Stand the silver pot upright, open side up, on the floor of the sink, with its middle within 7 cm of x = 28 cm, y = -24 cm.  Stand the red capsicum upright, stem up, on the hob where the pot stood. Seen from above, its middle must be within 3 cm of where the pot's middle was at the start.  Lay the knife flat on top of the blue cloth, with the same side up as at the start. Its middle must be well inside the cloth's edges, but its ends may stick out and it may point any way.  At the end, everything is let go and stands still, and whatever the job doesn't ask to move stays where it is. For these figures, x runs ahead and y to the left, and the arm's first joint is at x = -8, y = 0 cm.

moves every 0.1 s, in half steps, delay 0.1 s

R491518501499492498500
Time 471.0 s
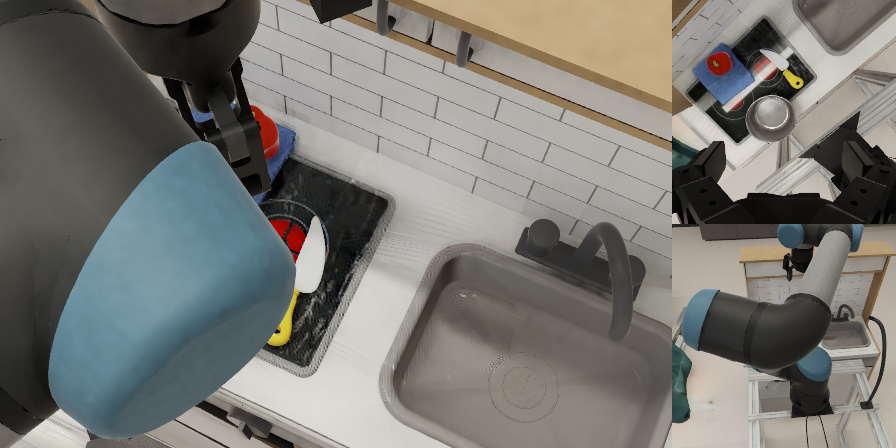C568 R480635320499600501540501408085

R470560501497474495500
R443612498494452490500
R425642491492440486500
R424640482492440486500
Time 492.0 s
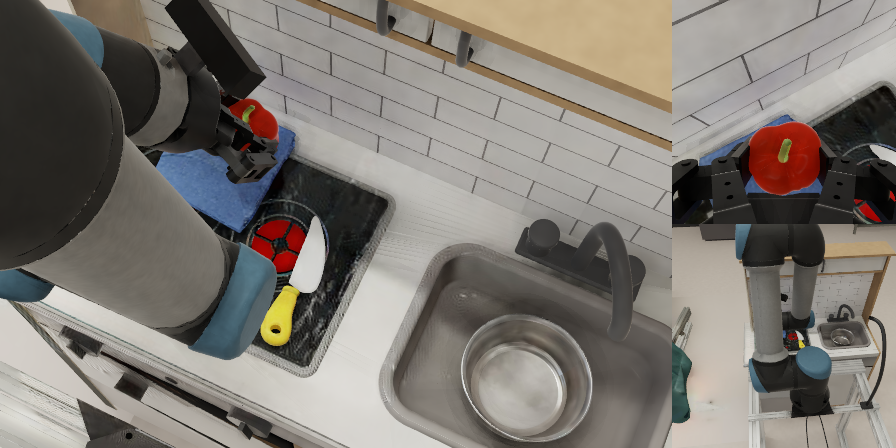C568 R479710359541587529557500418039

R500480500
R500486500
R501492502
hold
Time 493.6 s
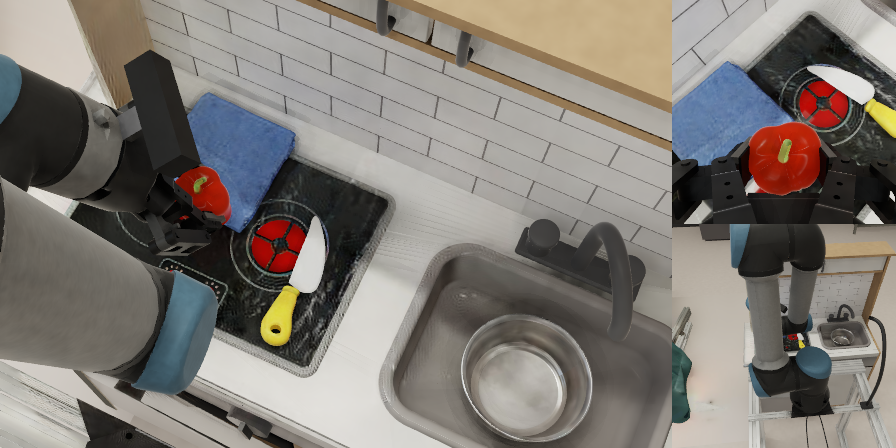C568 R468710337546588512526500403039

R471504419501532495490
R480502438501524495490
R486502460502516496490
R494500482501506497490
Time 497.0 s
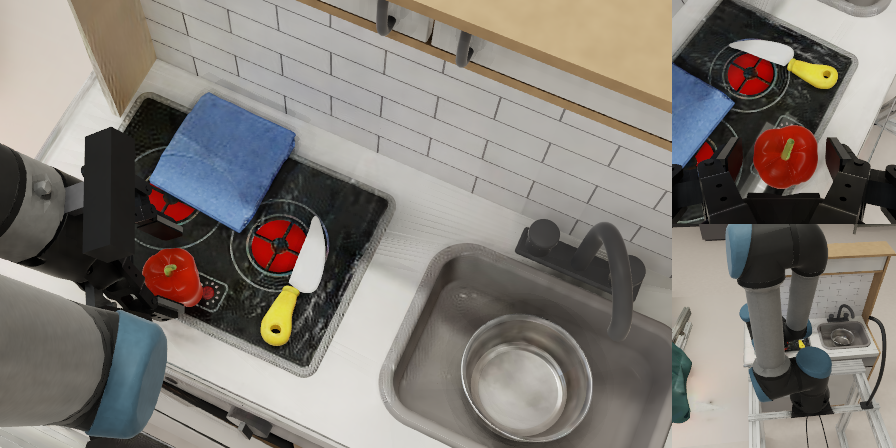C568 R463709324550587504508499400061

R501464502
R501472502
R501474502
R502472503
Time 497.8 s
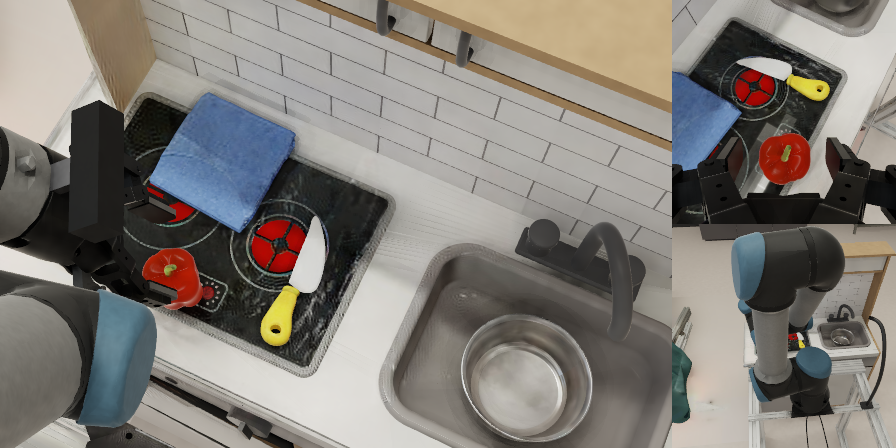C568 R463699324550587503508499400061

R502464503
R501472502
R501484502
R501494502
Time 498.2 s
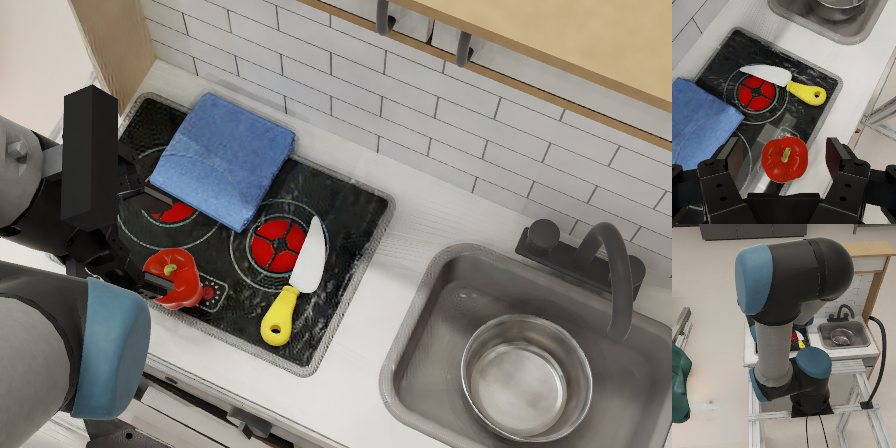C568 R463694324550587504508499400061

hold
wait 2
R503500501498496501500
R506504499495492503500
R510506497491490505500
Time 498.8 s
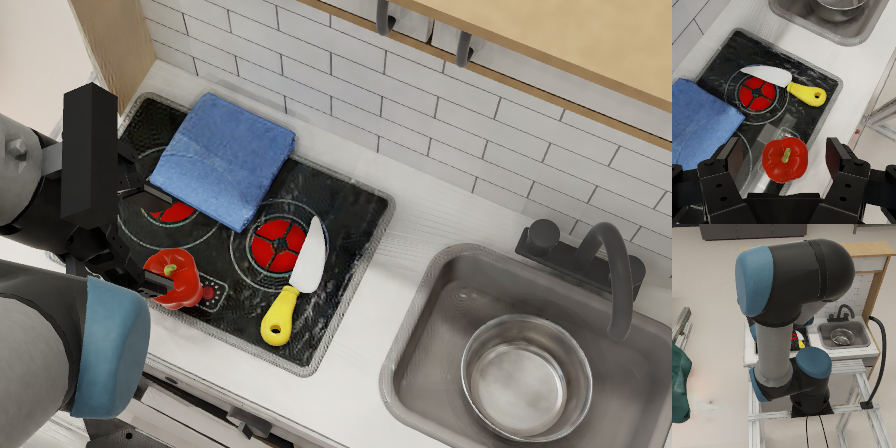C568 R464694324550587504510499400061

R513510495488488507500
R515512494484484509500
R517512493484480512500
R518514492484478512500
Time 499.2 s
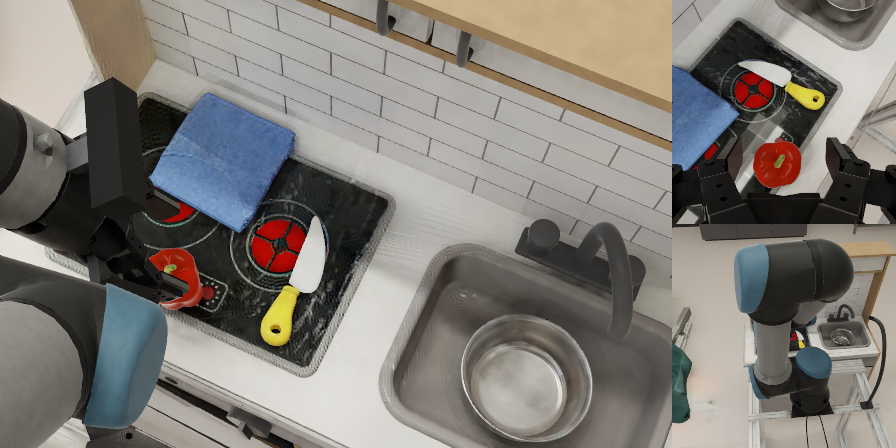C568 R466695323545589501519492402061

R520514491482474513500
R520516491482472513500
R521516488482470517500
R522516490485470518500
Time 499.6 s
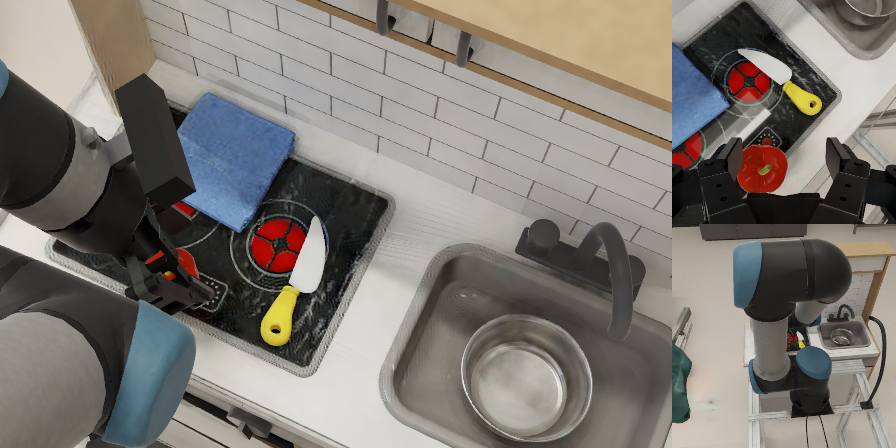C568 R469698322538592498535484408061

R523516489483466519500
R522516490485466518500
R521516488488464519500
R522514490491464519500
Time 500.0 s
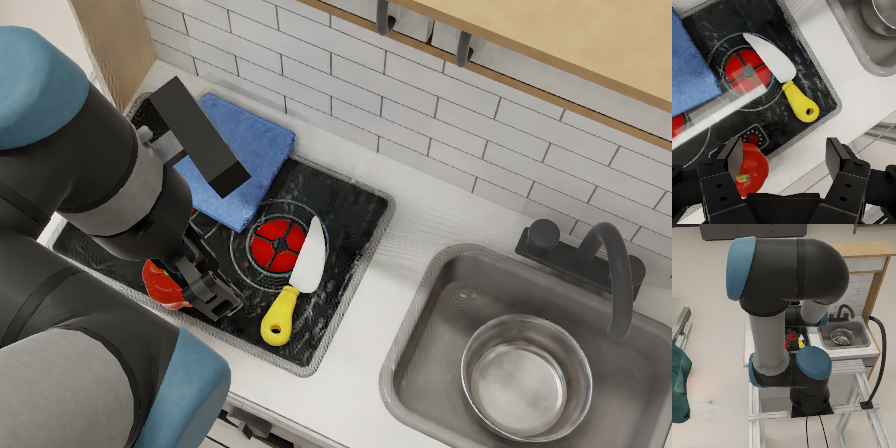C568 R473700320528596496556480419061

R522512490492462518500
R522510490494464517500
R521510492497464515500
R521510492500466516500
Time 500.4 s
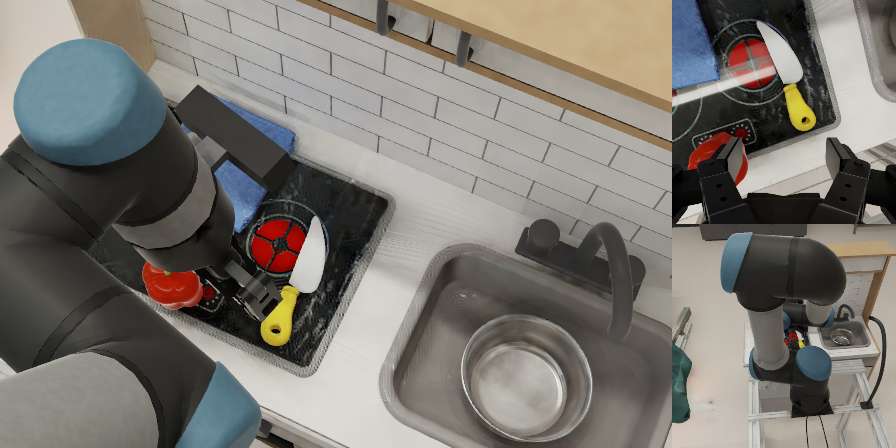C568 R478702319517599497577485437061

R519508493502466515500
R518506492501468513500
R517506493502470511500
R515506494503472510500
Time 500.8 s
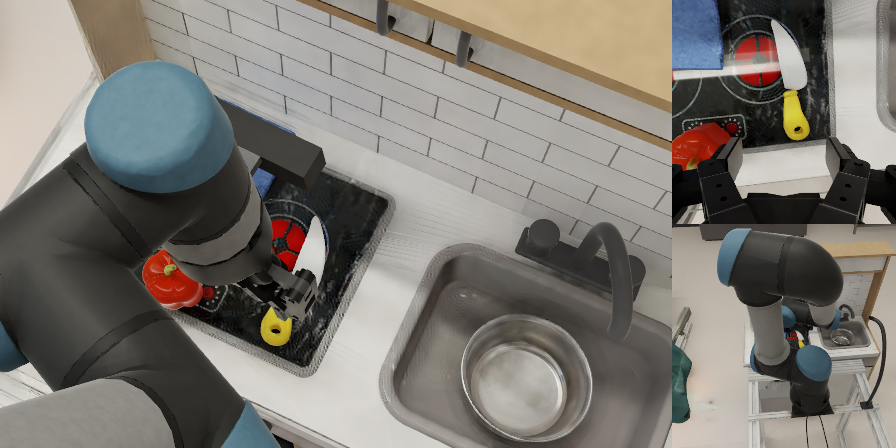C568 R481703318510600501588492453061

R516504495505476509500
R513504495505478509500
R511504496504482507500
R508502498505486504500
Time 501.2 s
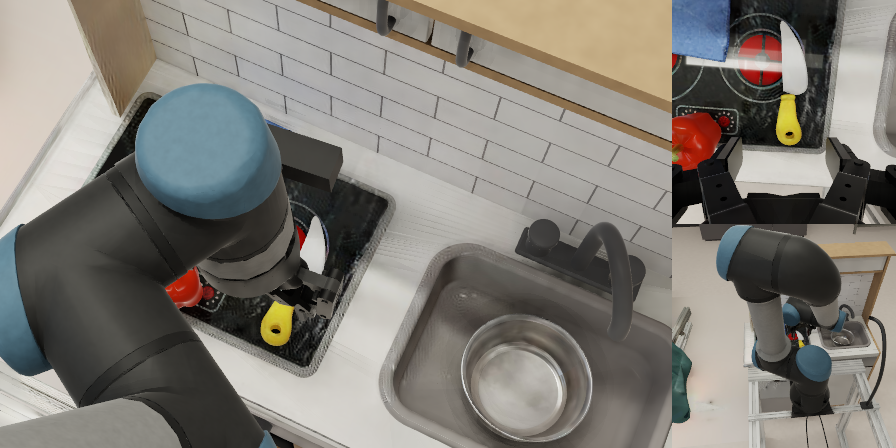C568 R484704317504600505594498467061

R505502497504490502500
R503502498501494502500
hold
hold
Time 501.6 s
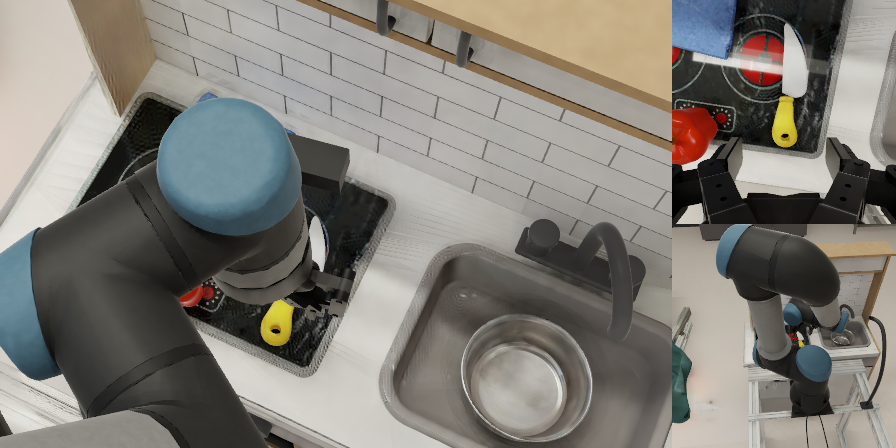C568 R485704317502600507596500472061

hold
hold
hold
R499512498500500500475
R500524500500500500475
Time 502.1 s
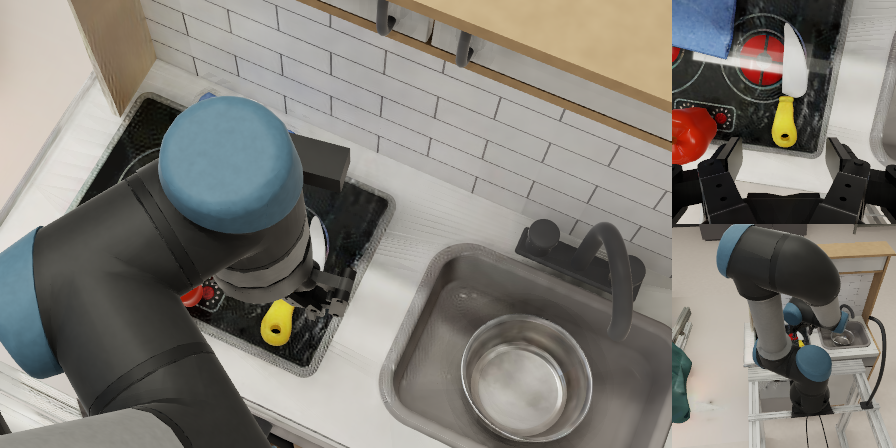C568 R485704317502600506596500473061

R500530500500500500475
R501530502500502500488
R498530501
R498530501
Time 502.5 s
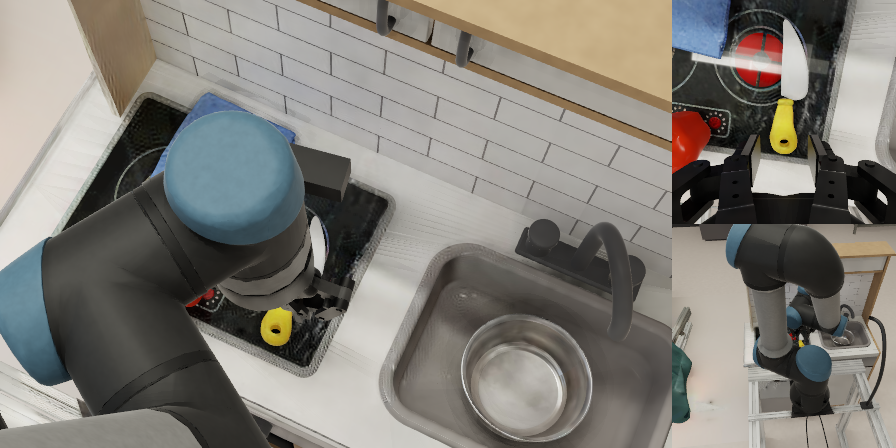C568 R486709317502600506596500472036

R498530501501502502500
R501528502
R499528503
R498518501
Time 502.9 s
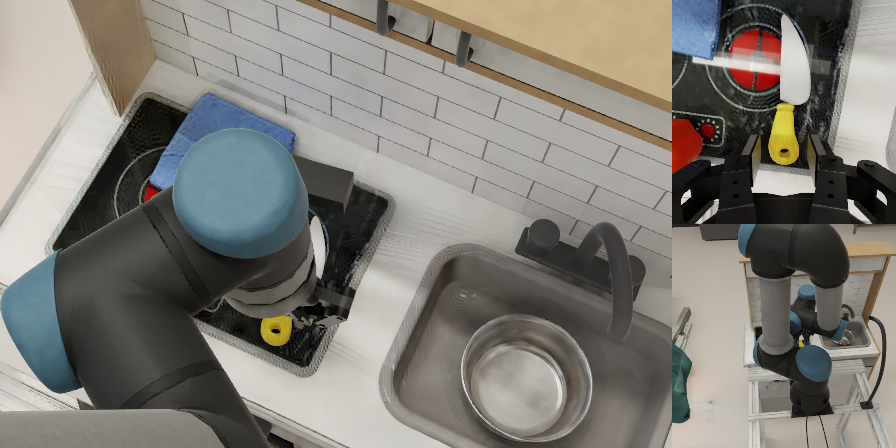C568 R486714318502600507596500471036

R497518499
R500518500
R500518500
R500514500
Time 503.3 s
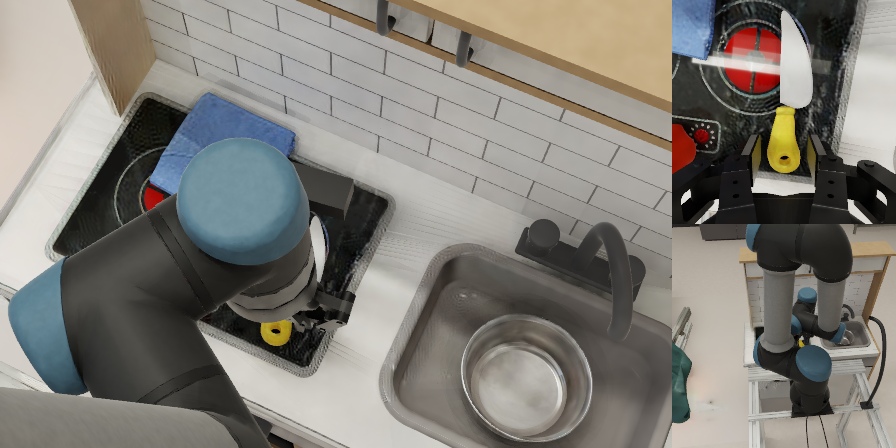C568 R486717318502600507596500471036

R498512501
R498512501
R498508501
R499504498
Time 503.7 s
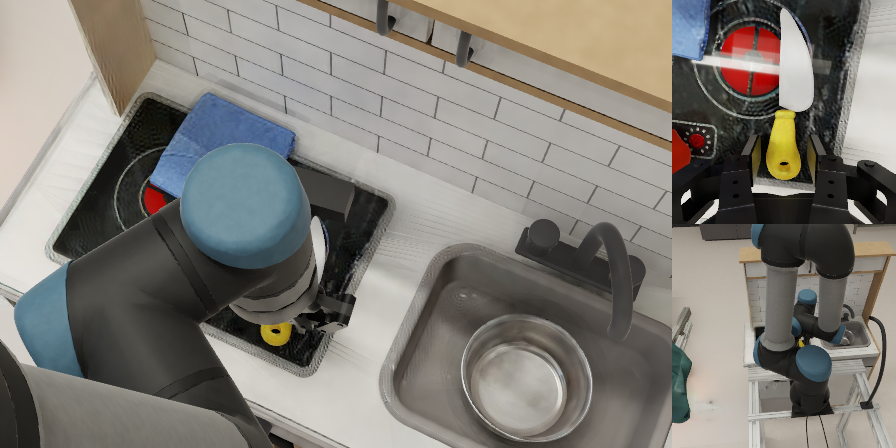C568 R486719318502600507596500471036

R499504498
R499500498500500500464
R498496501500500500464
R498490501500500500465
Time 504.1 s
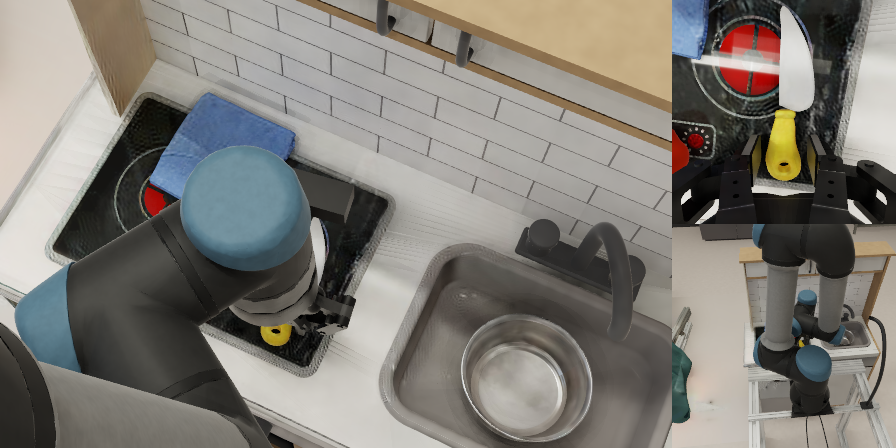C568 R486720318502600507596500471024

R500490500500500500476
R500486500499500498476
R501482502499500498476
R501476502
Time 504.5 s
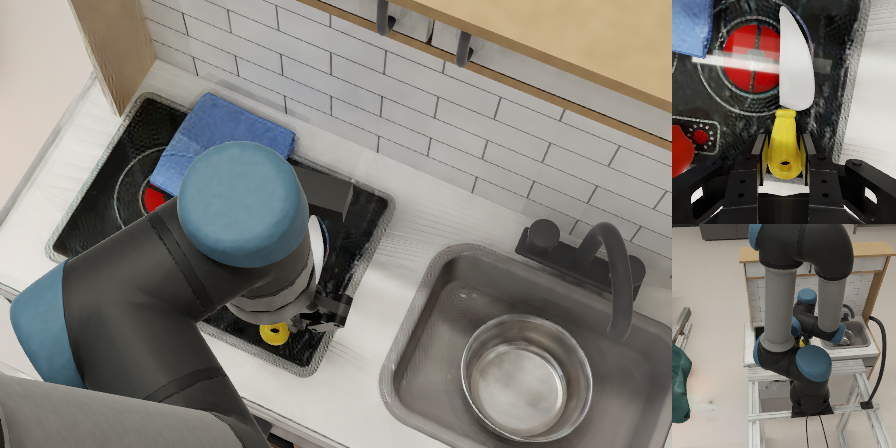C568 R485718318502600506596500471024

R504472502
R503480501
R504490502
hold
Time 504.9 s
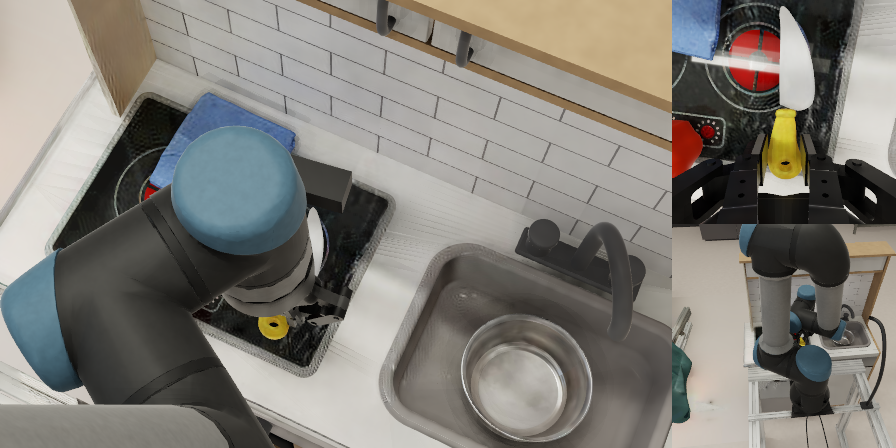C568 R485714318502600506596500471024

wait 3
R496498514500498500490
R485498546500492500490
R463498587500484500490
R437502618500478500490
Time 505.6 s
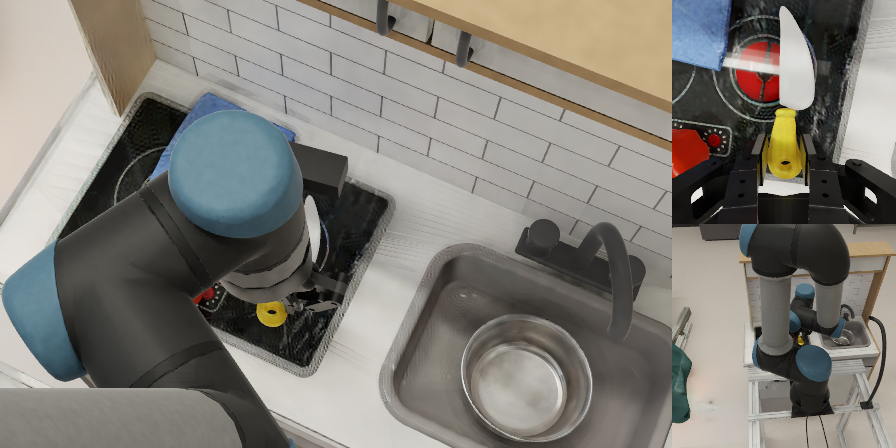C568 R484714323502600507596500473024

R416504626500476500490
R411508612500478500490
R431506575500484500490
R465504535498492501490
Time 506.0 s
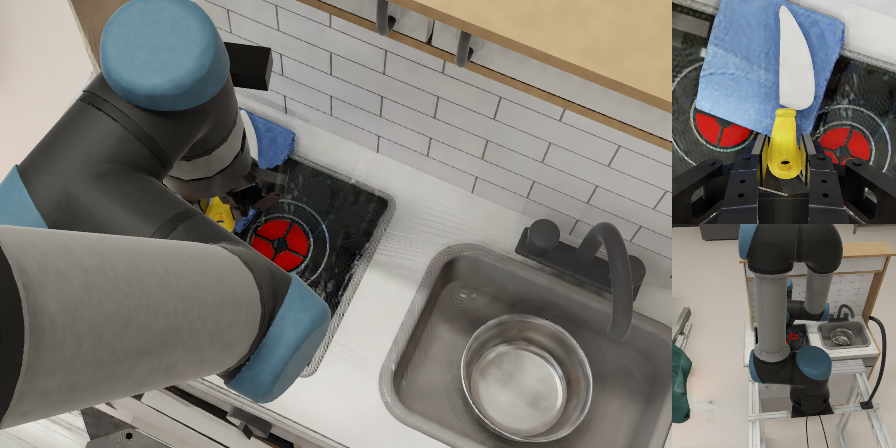C568 R470714343501600507599500487024

R490502506
hold
hold
hold
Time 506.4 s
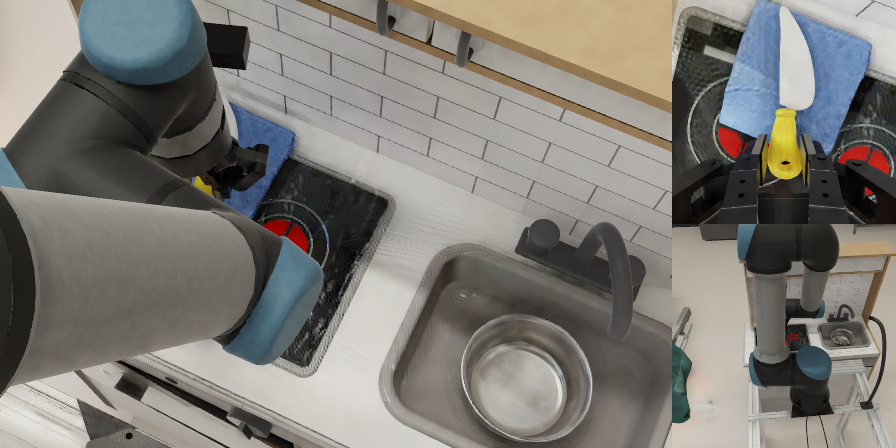C568 R468714346501600507599500489024

R497508499
R497516499
R500518500
R499516498
R499512498
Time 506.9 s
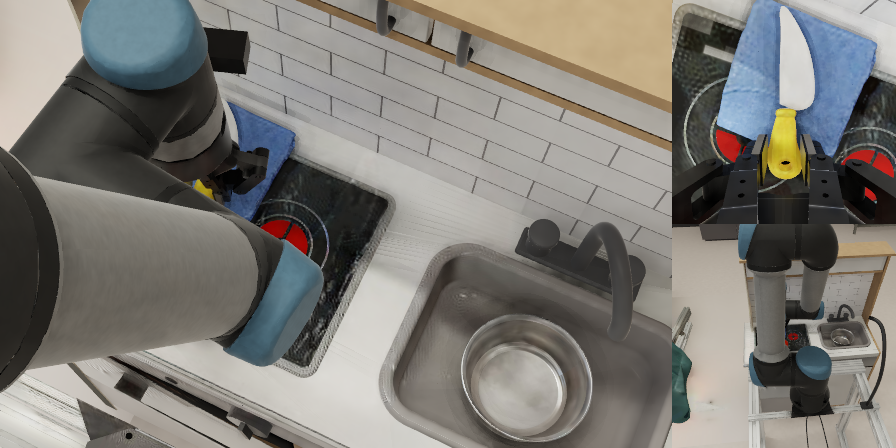C568 R468717346501600507599500489024

R499510498
R499506498500500500514
R499502498500500500514
R499502498500500500514
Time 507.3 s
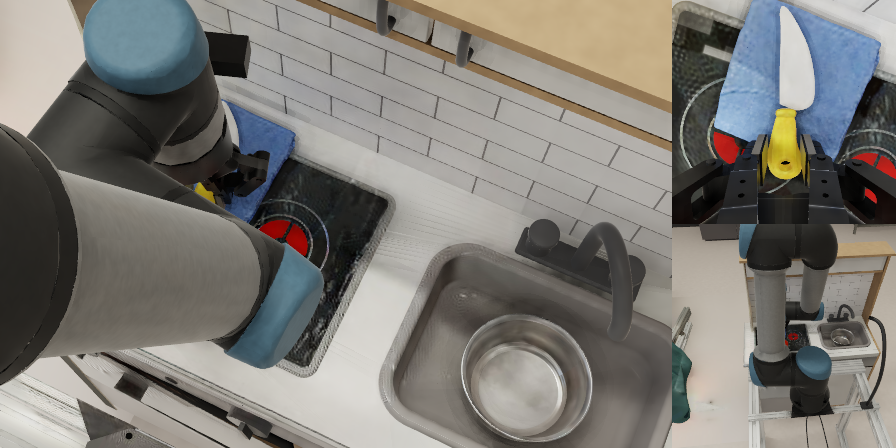C568 R468718346501600507599500489029

R499500498500500500510
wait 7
R500494500
R500486500
R500476500
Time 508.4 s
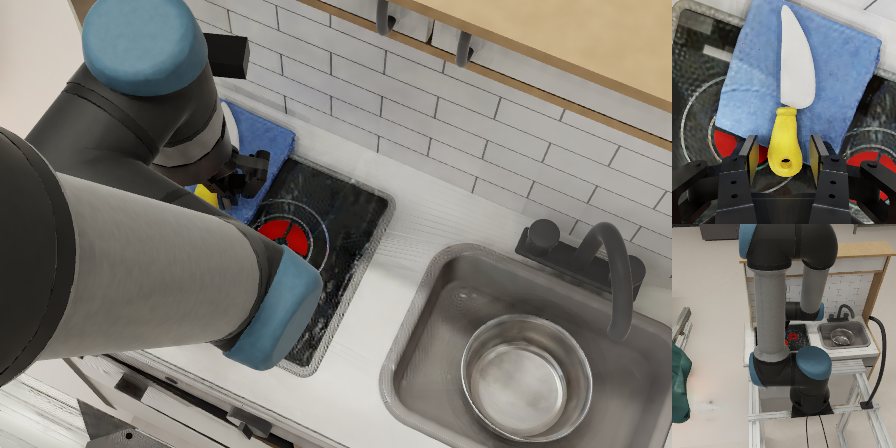C568 R467718346501600507599500489038

R501470502
R502474503
R502472503500500500521
R502470503500500500521
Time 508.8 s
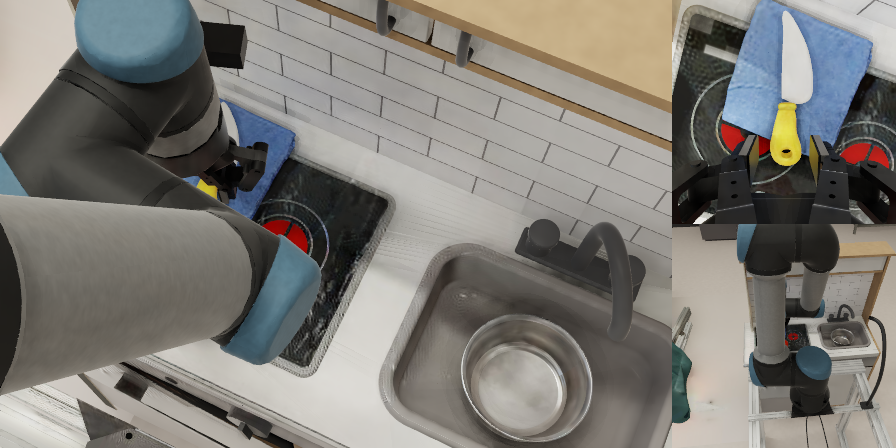C568 R467713346501600506599500489039

R502464503502500499521
R502464503502500499510
R502476503
R502488503
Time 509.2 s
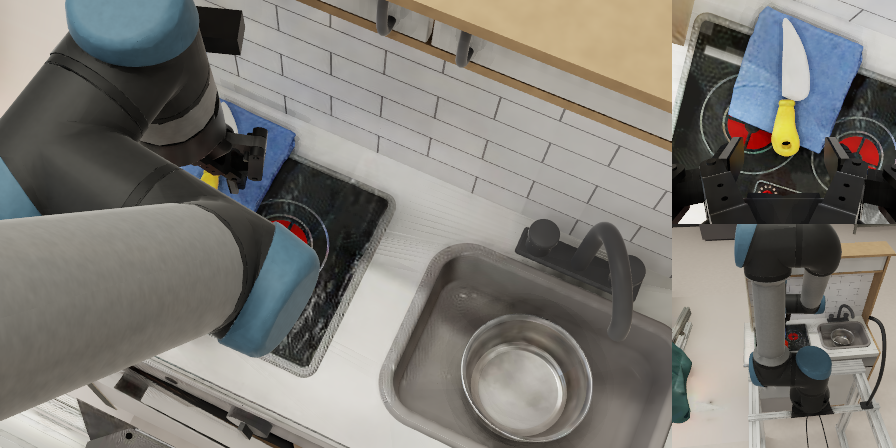C568 R467708346501600507599500489059

hold
hold
hold
hold
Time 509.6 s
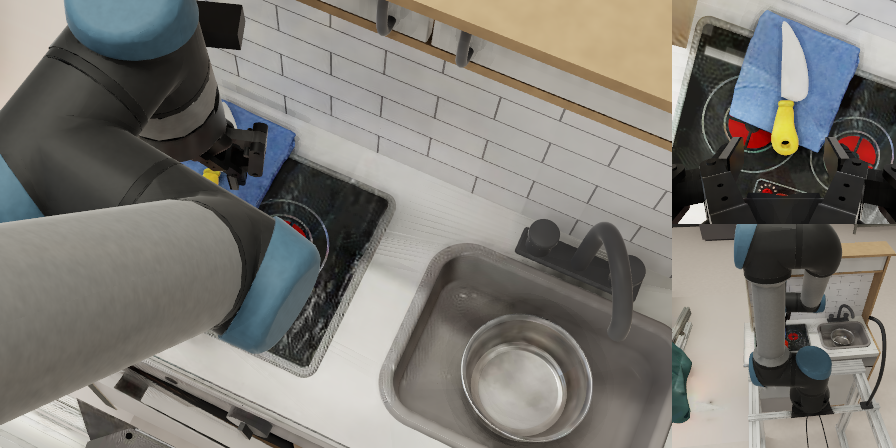C568 R468707346501600507599500489059

hold
hold
hold
hold
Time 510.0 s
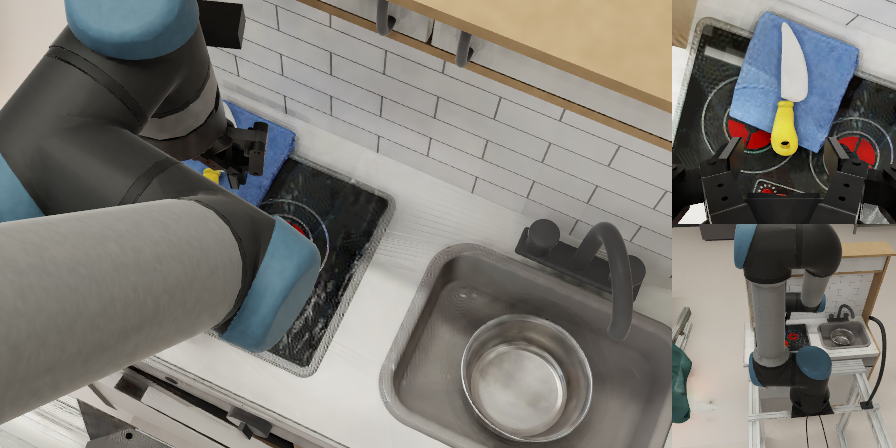C568 R468707346501600507599500489059

hold
hold
hold
hold
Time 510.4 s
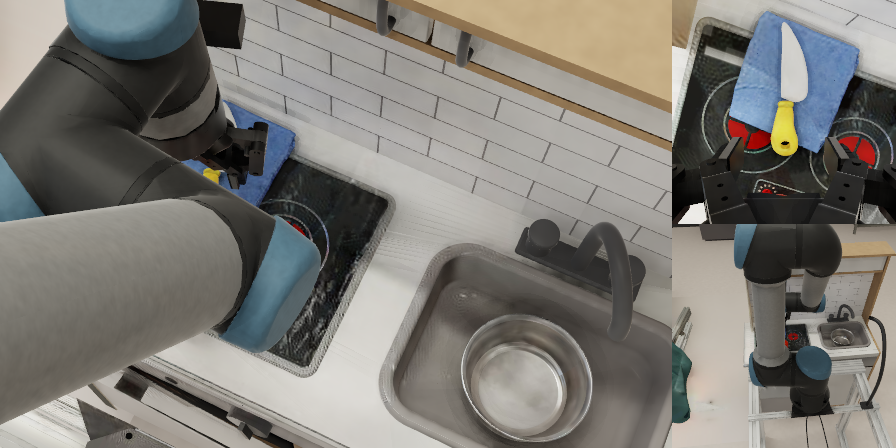C568 R468707346501600507599500489059

hold
hold
hold
hold
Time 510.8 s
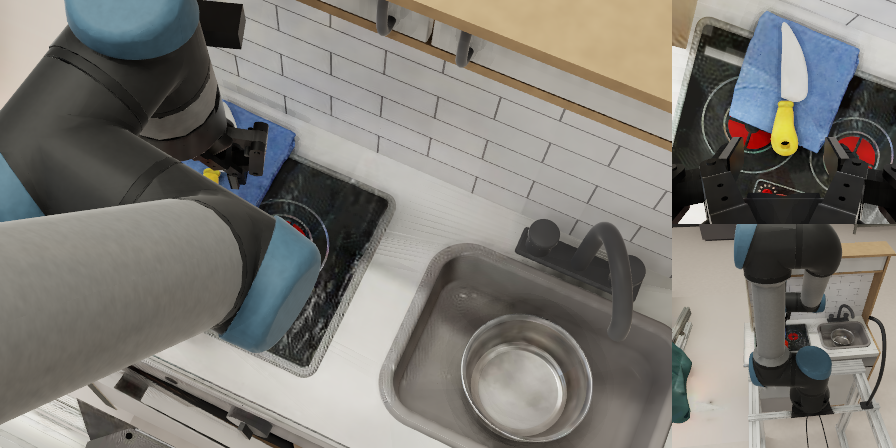C568 R468707346501600507599500489059

done
